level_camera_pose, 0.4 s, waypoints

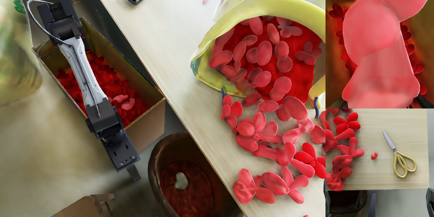R 337 440 -43, 40 88 25, 53 0 -85, 98. L -386 939 724, -13 95 29, 90 -1 43, 49. Camera 753, 0 91 42, 100 0 0
R584610239540588525553500415098 L404735431487595529590499543049

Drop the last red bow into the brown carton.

L403735431486595529590500543047
